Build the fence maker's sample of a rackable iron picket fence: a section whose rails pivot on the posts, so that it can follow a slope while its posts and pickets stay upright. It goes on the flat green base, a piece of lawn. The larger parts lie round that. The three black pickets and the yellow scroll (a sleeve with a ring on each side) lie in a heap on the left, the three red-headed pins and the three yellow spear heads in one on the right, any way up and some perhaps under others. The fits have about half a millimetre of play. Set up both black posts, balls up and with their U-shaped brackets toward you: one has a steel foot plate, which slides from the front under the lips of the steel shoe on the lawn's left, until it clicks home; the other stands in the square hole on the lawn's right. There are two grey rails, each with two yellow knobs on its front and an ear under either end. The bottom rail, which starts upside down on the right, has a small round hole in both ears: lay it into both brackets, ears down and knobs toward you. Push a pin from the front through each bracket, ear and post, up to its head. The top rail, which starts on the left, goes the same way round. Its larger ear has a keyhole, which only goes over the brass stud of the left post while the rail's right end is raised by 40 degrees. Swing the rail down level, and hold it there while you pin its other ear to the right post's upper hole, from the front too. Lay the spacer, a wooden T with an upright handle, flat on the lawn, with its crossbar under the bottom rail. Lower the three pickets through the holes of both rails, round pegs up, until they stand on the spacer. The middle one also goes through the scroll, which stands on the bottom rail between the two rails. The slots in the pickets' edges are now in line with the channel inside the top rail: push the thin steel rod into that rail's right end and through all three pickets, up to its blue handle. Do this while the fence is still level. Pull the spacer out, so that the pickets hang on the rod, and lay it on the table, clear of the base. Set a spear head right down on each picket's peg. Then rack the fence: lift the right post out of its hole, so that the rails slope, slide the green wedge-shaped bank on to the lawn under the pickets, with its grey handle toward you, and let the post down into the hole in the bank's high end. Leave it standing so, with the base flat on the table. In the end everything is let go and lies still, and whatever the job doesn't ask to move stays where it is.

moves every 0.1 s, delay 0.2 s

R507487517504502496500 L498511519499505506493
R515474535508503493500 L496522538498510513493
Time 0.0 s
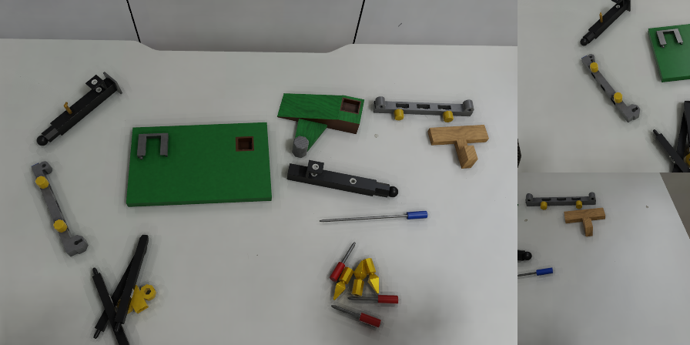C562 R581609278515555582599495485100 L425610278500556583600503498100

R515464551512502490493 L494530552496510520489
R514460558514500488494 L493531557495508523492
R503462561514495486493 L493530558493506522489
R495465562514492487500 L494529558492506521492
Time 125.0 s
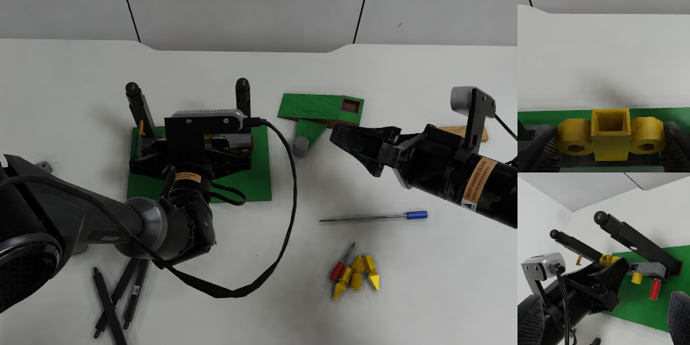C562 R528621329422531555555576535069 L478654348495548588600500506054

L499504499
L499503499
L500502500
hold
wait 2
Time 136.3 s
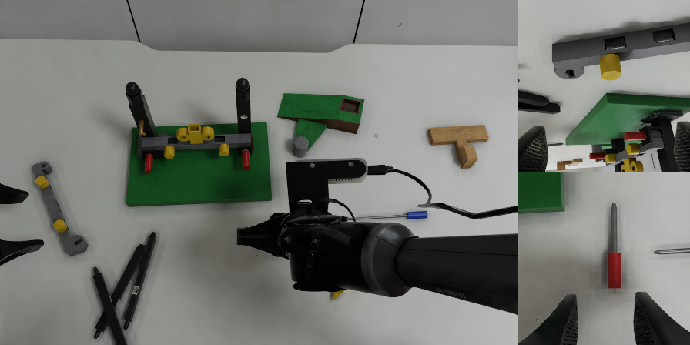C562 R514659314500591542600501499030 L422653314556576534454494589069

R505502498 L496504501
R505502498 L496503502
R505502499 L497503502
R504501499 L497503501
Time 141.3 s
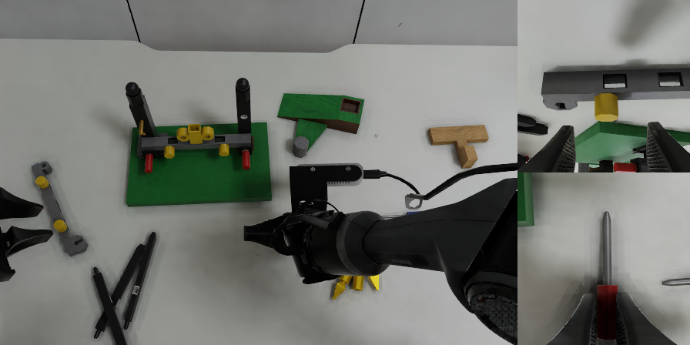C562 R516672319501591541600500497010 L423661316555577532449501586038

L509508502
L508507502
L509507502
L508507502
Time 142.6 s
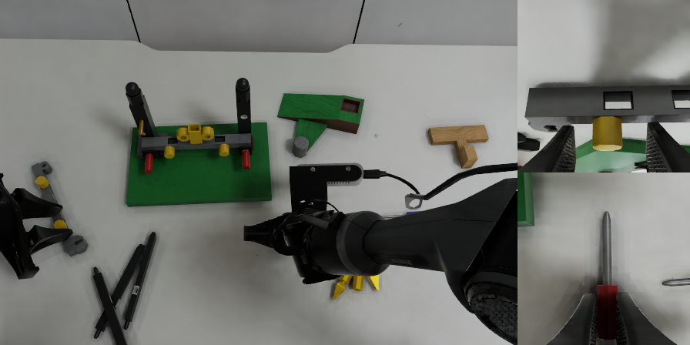C562 R516672319501591541600500498010 L428667319555577532449501586038

hold
hold
L500500500500500500469
L500500500500500500469
L500500500500500500484
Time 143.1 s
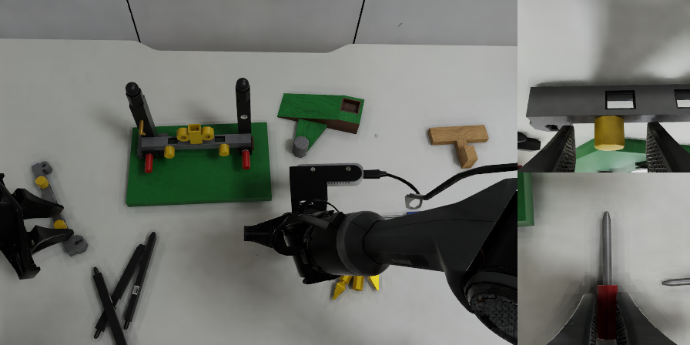C562 R516672319501591541600500498010 L428667319555577532449501586030

L500500500500500500493
L500500500500500500493
L500500500500500500493
hold
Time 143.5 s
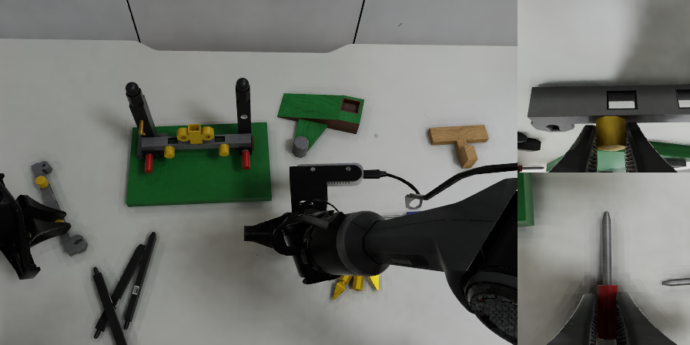C562 R516672319501591541600500498010 L428667319555577532449501586014

hold
R500491500 L500492500
R501483500 L500483499
R501470501501496503491 L502474500502504504490
R502461502502493505491 L505469500504508507490
R502459504504486509491 L508472501506511511490
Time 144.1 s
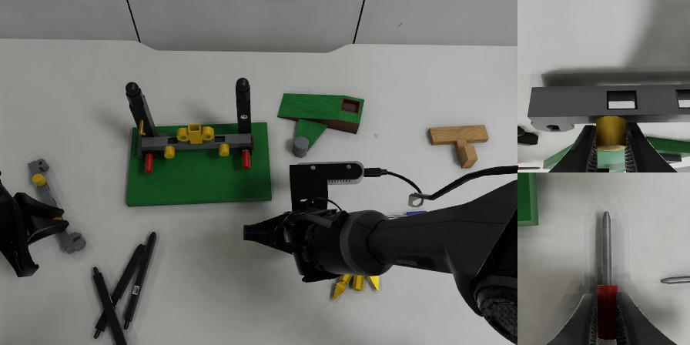C562 R516670319500591541600501498010 L427664319554578532448501585014

R501461504506481513491 L508477502508513515490
R499460504510476517491 L507481505511516519490
R496457504513473519491 L507482505514518522490
R496454505517471518491 L509481506516519523490
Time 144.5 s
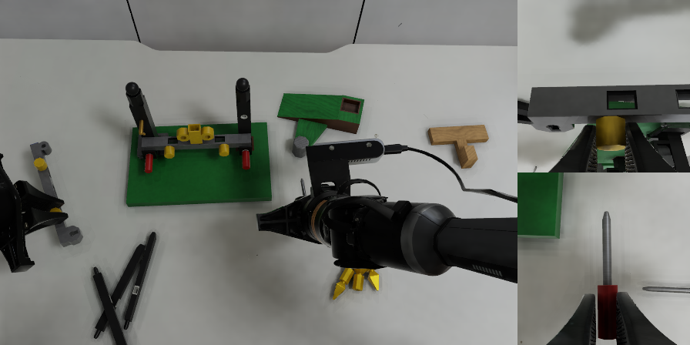C562 R518657320485589544599510512010 L431655319548582531460489591014

R495452505520471516491 L510480506517519524490
R496451504524472514491 L511479507519519524490
R496450504526473513491 L510479508520519524490
R497448505528475513491 L510479509521519523490
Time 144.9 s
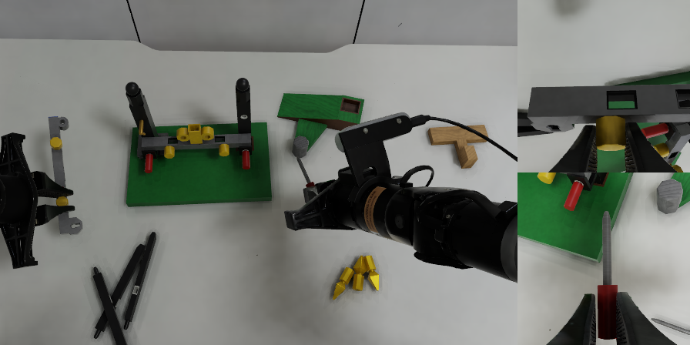C562 R519644321456575549587524543010 L436649320535586536486467593014

R497447505529476512491 L510479510523518523490
R498448503530476510491 L511479512524518522490
R498448502531477510491 L513479513525518522490
R498457501526482508491 L516480515525519520490
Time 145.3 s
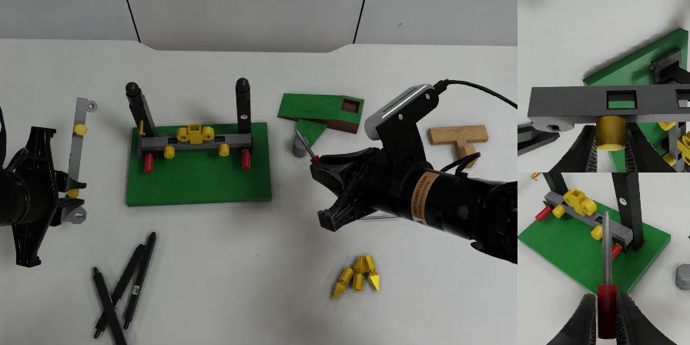C562 R520629323434554552570519569010 L441644321524584548516448584014

R497464501521486507491 L519479516526520519490
R497476502514492504491 L523481516527521518490
R498485503508495502491 L527483516527522517490
R498491504504498502491 L532489516527524515490
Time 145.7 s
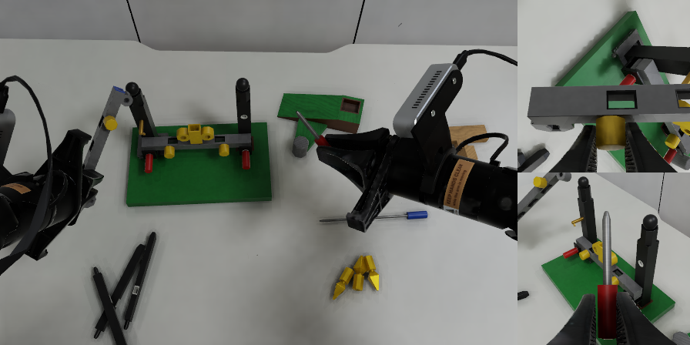C562 R520618323420535549554505584010 L448640323519575563545436562014

R498493504503499502491 L536495516526524514490
R498493504503499502491 L538499519525524511490
R498493504503499502491 L538499522524524508490
R499493504 L527496526517517503490
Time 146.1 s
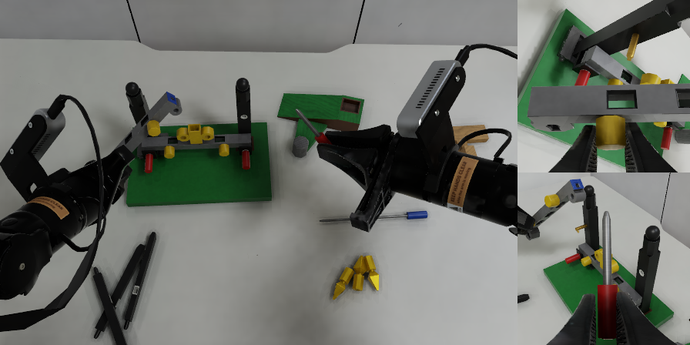C562 R520617323419534548552502585010 L457640326525562575570435530014

R499495503 L516493528511510500490
R500497502 L507490523507504498490
L504488517506501498490
L504488511505501498490
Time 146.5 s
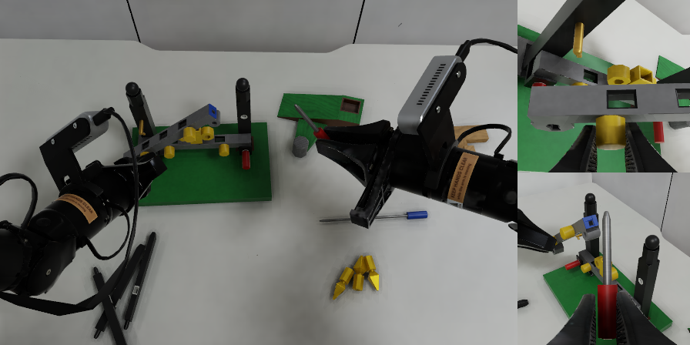C562 R519616324418531548551501586010 L464643332535554577578437508014

L504489509505501498490
L504489509504500498490
L504489509504500498490
L503491507504500499490
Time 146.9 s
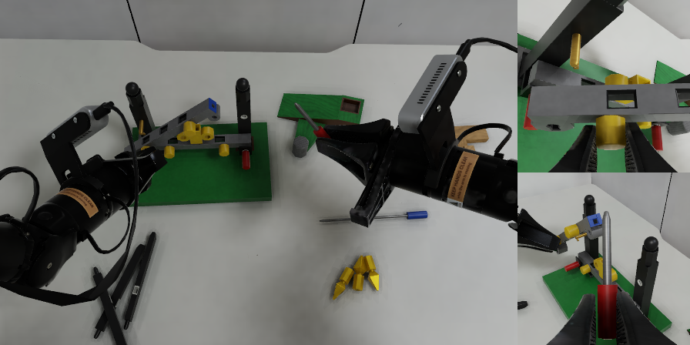C562 R519616324418531549551501586010 L464643333536553577577437508014

L501494504
L500497502
hold
hold
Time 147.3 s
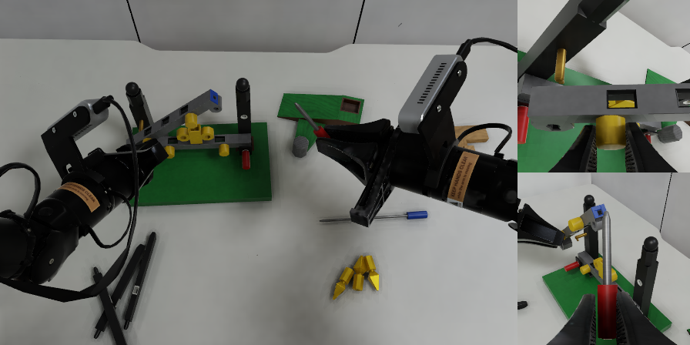C562 R519616324418531549551501586010 L465641335536550579576435506015

hold
hold
L500499501
L499499502
L499499504
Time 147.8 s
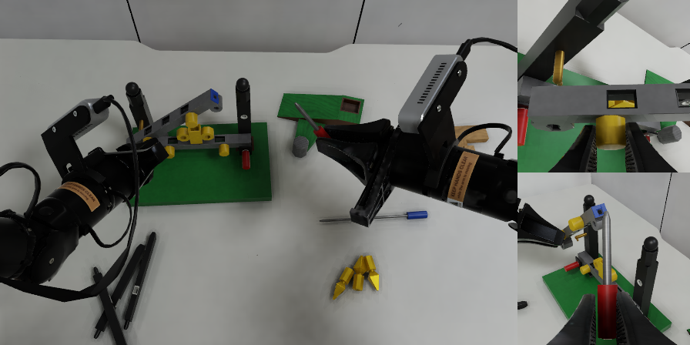C562 R519616324418531549551501586010 L465640335536549579576436505015

L499500506
L500501505
L500503502
L500505500
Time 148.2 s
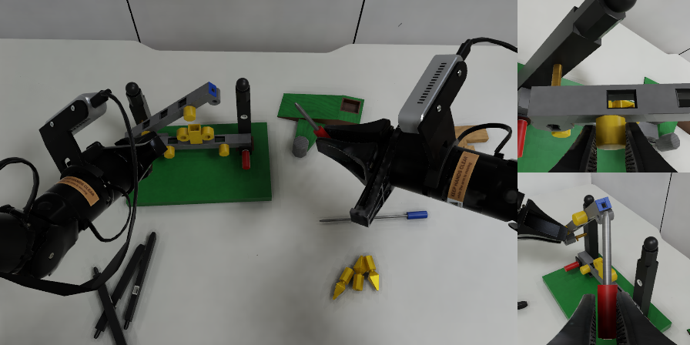C562 R519616324418531549551501586010 L465639337536548580576435505015

L500505499
L500504499
L500503499
L500504498
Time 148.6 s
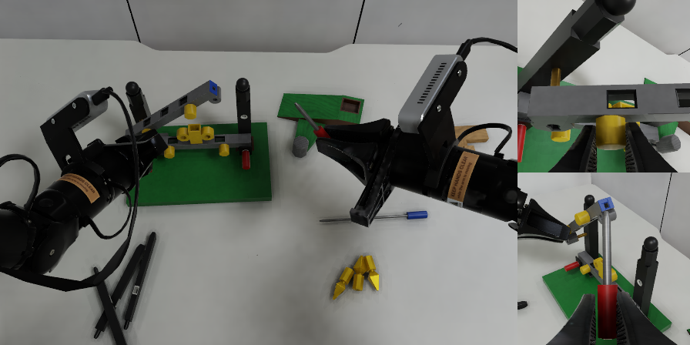C562 R519616324418531549551501586010 L465639338536548580577436504015

L500503499
L500502499
hold
hold
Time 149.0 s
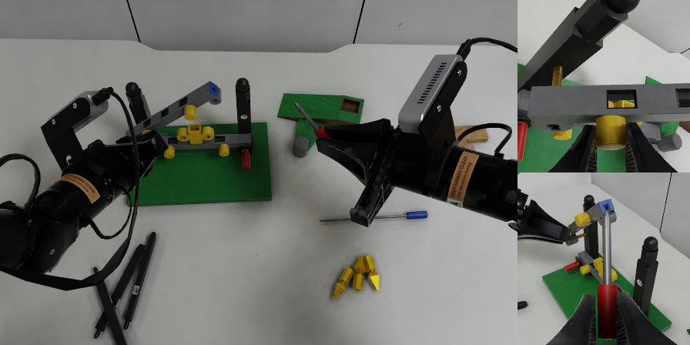C562 R519616324418531549551501586010 L465640337536549579576436505015

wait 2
L500500502
L500500503
L500500505
L500500505
L500500507
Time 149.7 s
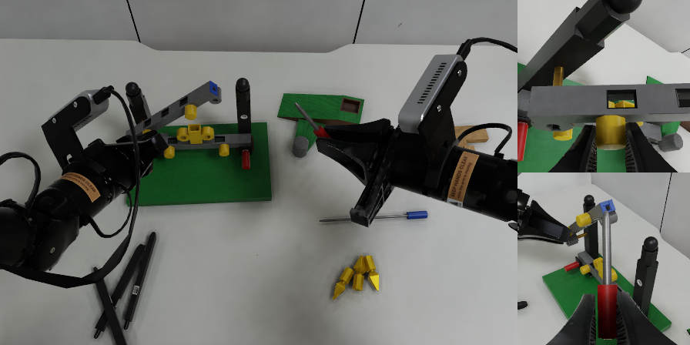C562 R519616324418531549551501586010 L465640338536549579577436505015

L500500508
L500500509
L499500509
L499500509
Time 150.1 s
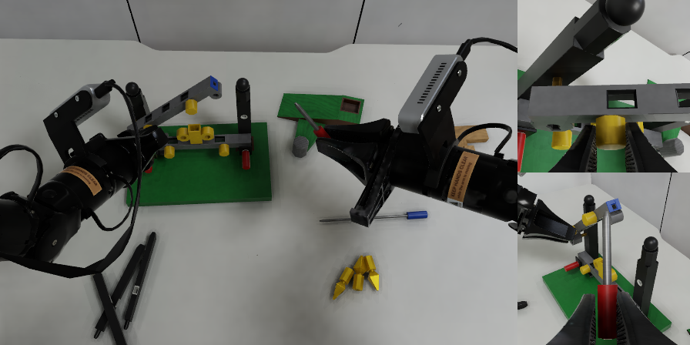C562 R519616324418531549551501586010 L465640340536549579577436505015

L499500509
L500500506
L500500503
hold
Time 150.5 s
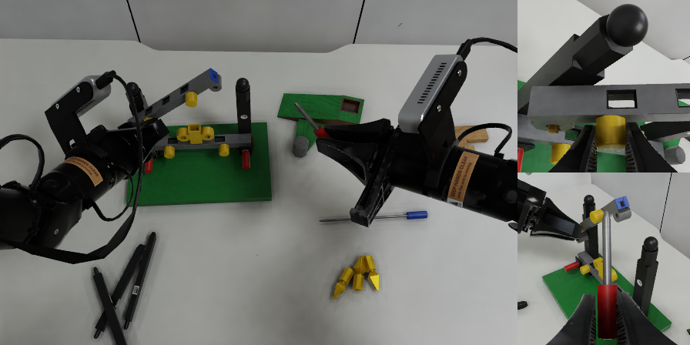C562 R519616324418531549551501586010 L465640343536549579576436505015

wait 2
L502501500501501505490
L503502499501501511490
L504503499500501516490
L503504499500501518490
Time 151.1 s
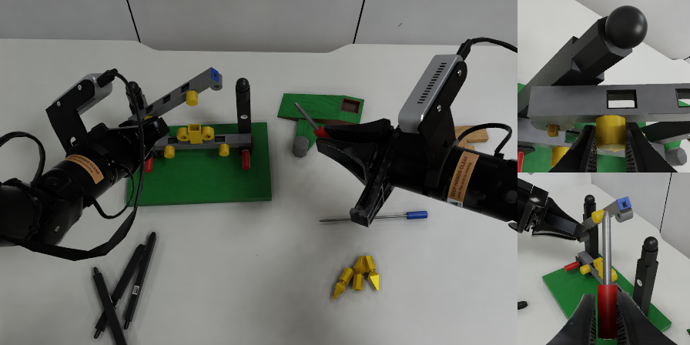C562 R519616324418531549551501586010 L465640343535550579578438504014

L503505499499500520490
L503506499499500521490
L503507499498500522490
L503507499498500522490
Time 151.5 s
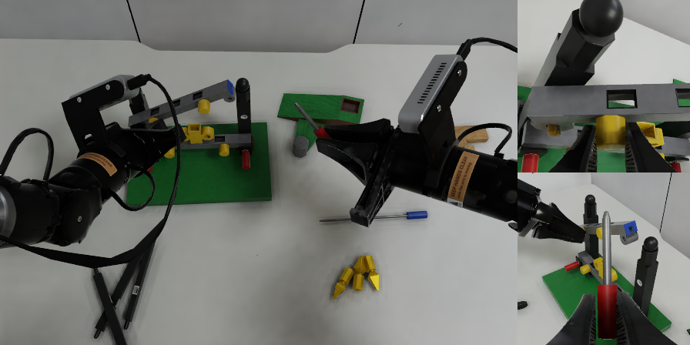C562 R519615324418531549551501586010 L466642343526556579589454504014

L502507499499500522490
L502507499499500522490
L501507499499500523490
L501507499499500523490
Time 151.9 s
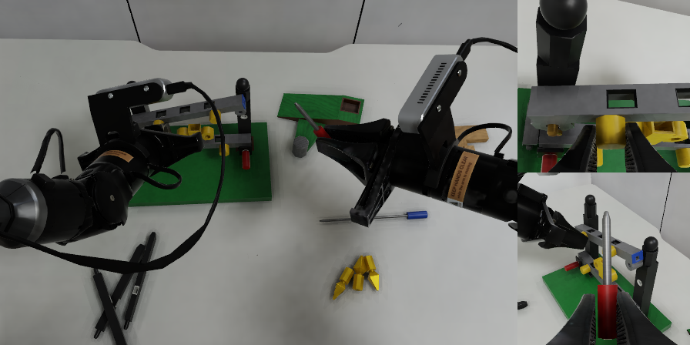C562 R519615324418531549551501586010 L467644343511562578597477504014

L500505499499500516490
L500503499499500509490
L500501500500500503490
hold
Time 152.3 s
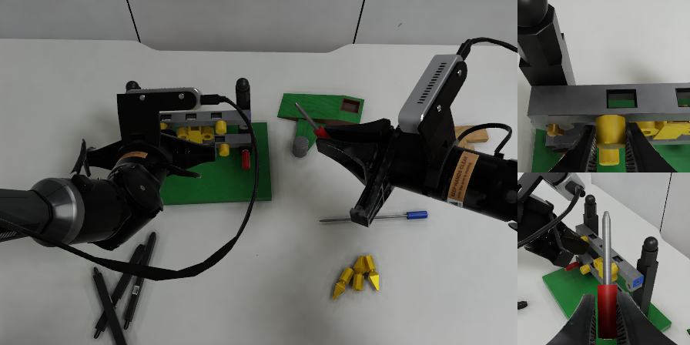C562 R519615324418531549551501586010 L468646343498563577600498504015

hold
hold
R493509500489503505490
R486518501478506511490
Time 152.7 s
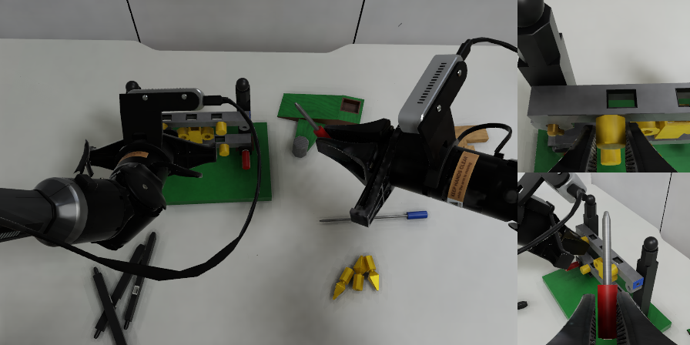C562 R519615324418531549551501586010 L468646343497563577600499504015

R481526501470509514490
R479531501466510515490
R480534501465511514490
R480536500464512513490
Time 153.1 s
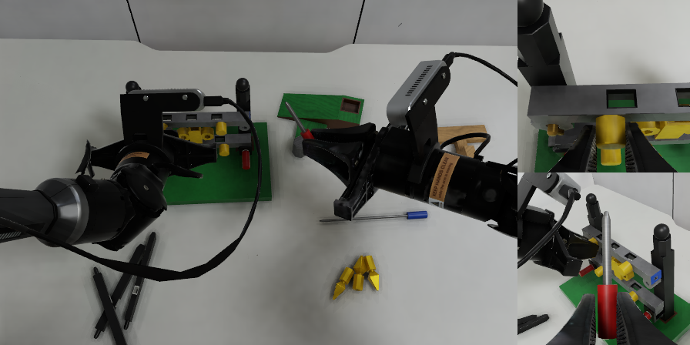C562 R515620325417531547555526579010 L468646343497563578600499504015

R479536499465513512490
R478536499465513511490
R478536500466514511491
R478535501466515511490
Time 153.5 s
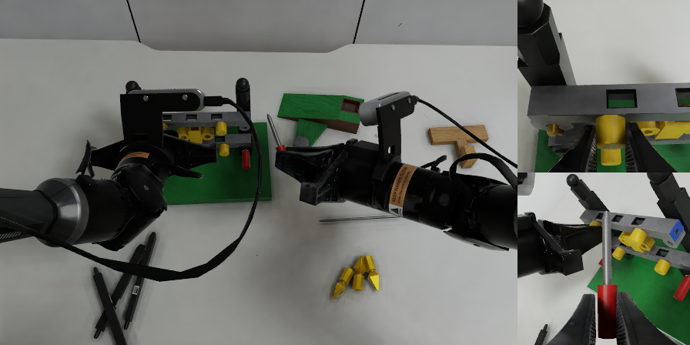C562 R508630326418536545557562554010 L468646343497563578600499504015

R477534505468516510490
R477533507469516510490
R484523515479511506490
R492514521488506503490
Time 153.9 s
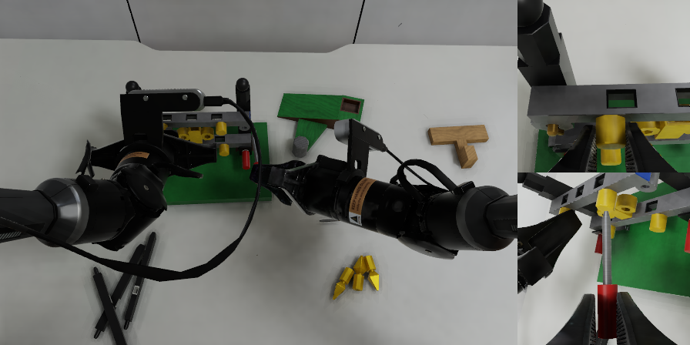C562 R500641327421542544553583516010 L468646343497563578600499504015

R497506515495502500490
R499504506
R500504499
R500504497500498497490
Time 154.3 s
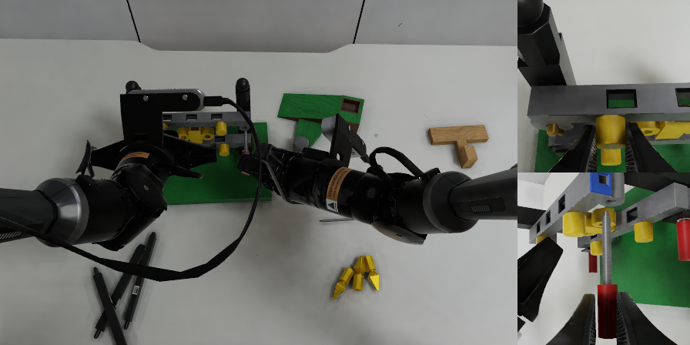C562 R497645333422544545549587499010 L468646343497563578600499504015

R500504497500498497490
R500504497
R500503498
hold
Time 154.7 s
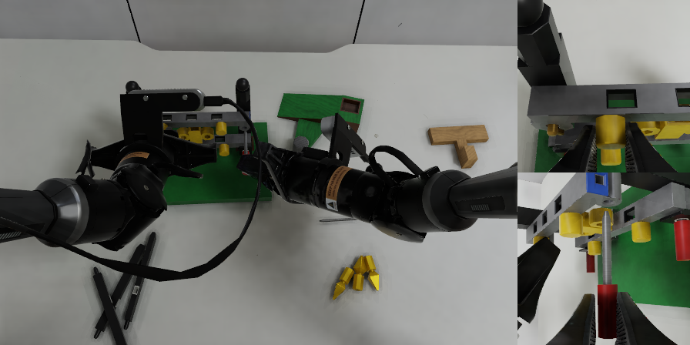C562 R497646333422545544550587499010 L468646343497563578600499504015

hold
hold
hold
R500499501
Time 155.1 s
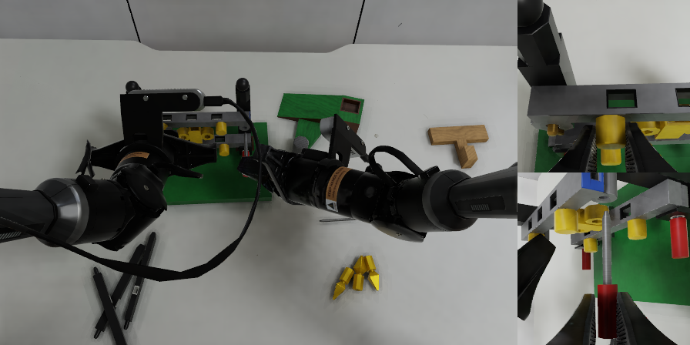C562 R497647333423546543551586499010 L468646343497563578600499504015

R499499502
R499499504
R499500505
R500501504
R501501502
R501501501
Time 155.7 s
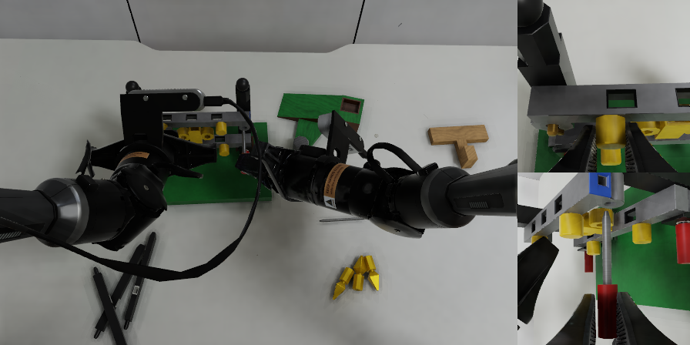C562 R496646334422546543551586500010 L468646343497563578600499504015

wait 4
R501500499
R500500498
R500500495
R501500492
R502500490
R502499489
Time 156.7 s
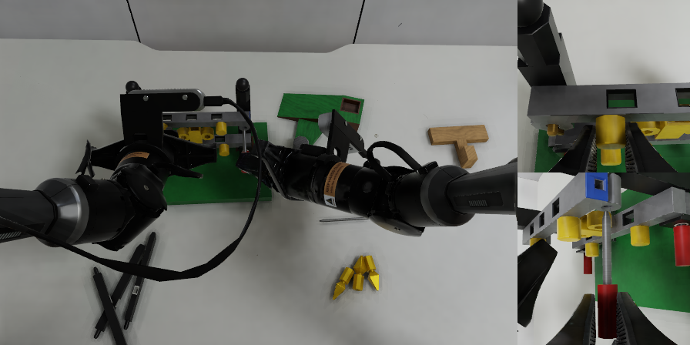C562 R496646334423546543551586499010 L468646343497563578600499504015

R500497494
R499495500
R498494503
R498494505
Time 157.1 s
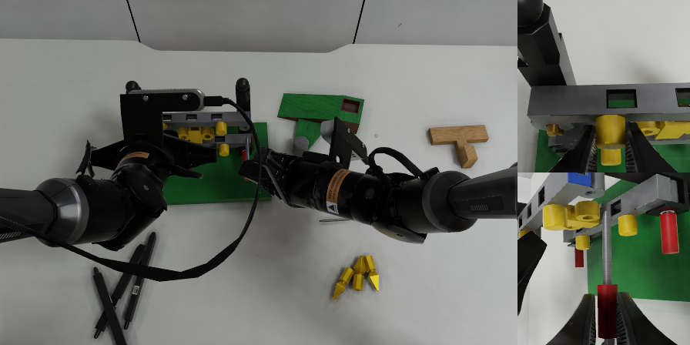C562 R497648332423548543552585498010 L468646343497563578600499504014

R498494507
R499496506
R499498503
R500500501
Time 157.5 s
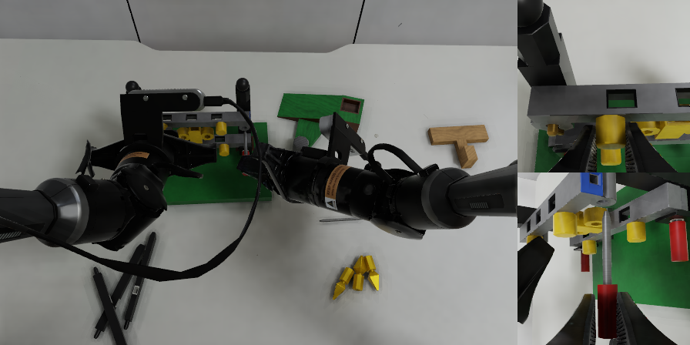C562 R497647334423546543551586499010 L468646343497563578600499504014

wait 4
R499500502
R499500504500499500490
R500500505
R500500506
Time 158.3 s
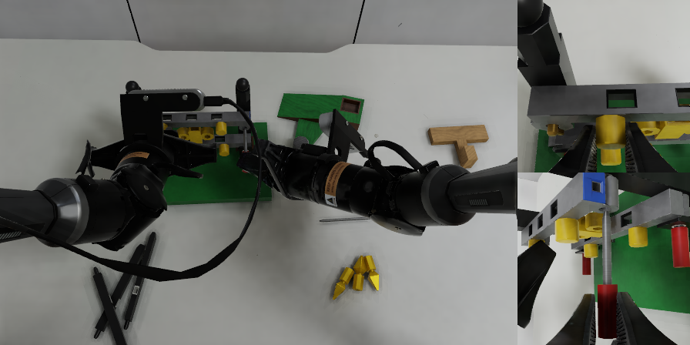C562 R497646334422546543551586499010 L468646343497563578600499504014

R500500506
R500500508
R500500506
R500500506
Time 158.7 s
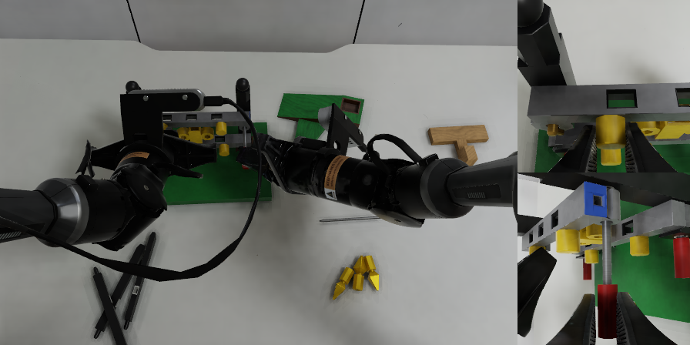C562 R496646337422546543551586500010 L468646343497563578600499504014

R500500507
R500500506
R500500507
R500500507
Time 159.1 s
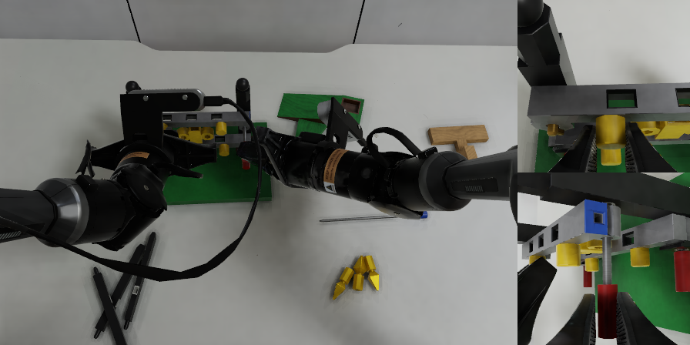C562 R496646339422546543551586500010 L468646343497563578600499504015

R500500506
R500500506
R500500507
R500500506
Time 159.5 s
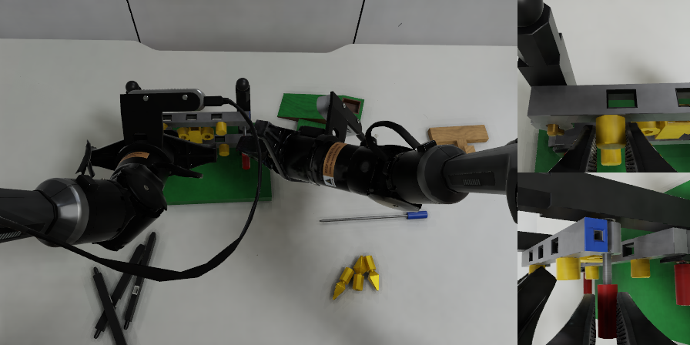C562 R496646341422546543551586500010 L468646343497563578600499504015

R500500507
R500500507
R500500506
R500500506
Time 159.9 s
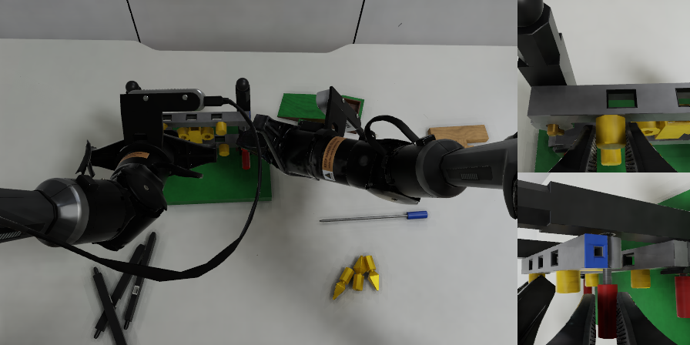C562 R496646343422546542551586500010 L468646343497563578600499504014

R500500507
R500500506
R500500504
R500500503
